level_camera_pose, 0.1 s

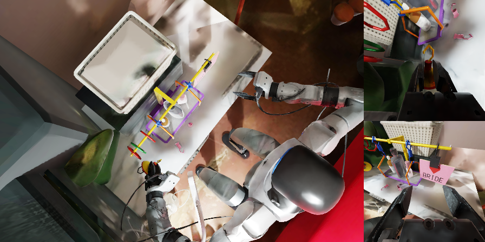R 193 977 261, -90 35 27, 29 0 96, 60. L -94 1054 -11, -10 50 86, 64 70 -33, 14. Camera 1170, 0 99 14, 100 0 0
R548744315410535527529500596060 L476764247490550586564570467014

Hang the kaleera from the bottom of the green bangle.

R548744315410535527529500596061 L477761250486537592575565485000
